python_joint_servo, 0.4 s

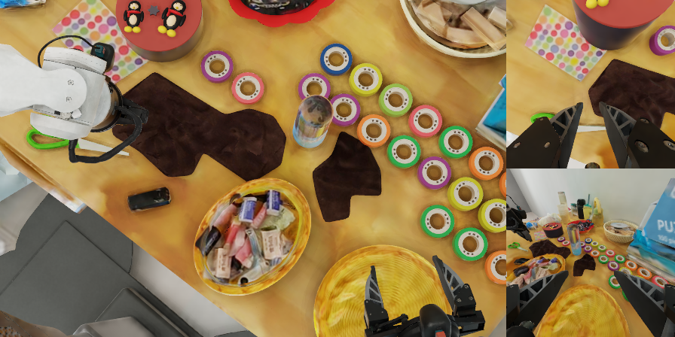R joints -104 -62 123 -112 -1 31 77, 376 -292 177, 59 60 -54, 71 -70 -1, 82. L joints 28 -32 0 -115 -144 5 74, 333 196 44, 14 5 -99, 37 -93 1, 28. Camera 238 -145 1252, 13 9 -99, 58 -81 0
right.servo_j([-1.812, -1.091, 2.149, -1.961, -0.015, 0.546, 1.342])
right.gripper.move(0.082)
left.servo_j([0.494, -0.553, 0.006, -2.004, -2.518, 0.089, 1.287])
left.gripper.move(0.028)

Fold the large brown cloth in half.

right.servo_j([-1.859, -1.033, 2.159, -1.952, 0.062, 0.537, 1.298])
left.servo_j([0.504, -0.615, -0.040, -1.933, -2.598, -0.139, 1.357])
